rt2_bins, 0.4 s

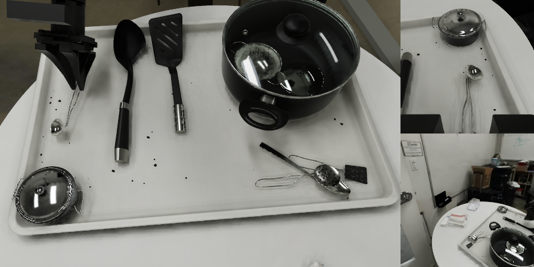R 534 -247 37, 80 -10 -59, -12 -99 0, 13. Camera 901 0 539, -45 0 -89, 0 100 -1

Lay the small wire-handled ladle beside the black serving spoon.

0 128 127 120 129 127 129 255
